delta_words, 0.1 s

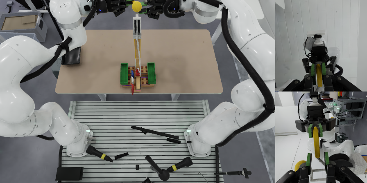R 11 500 633, -98 0 -19, 1 100 -1, 27. L -33 499 679, 99 1 17, 0 -100 0, 12. Camera 1043, -1 91 41, 100 1 0

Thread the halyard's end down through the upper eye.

R left 9 near 1 tipaway 0 close 1 L right 0 tipaway 0 close 12
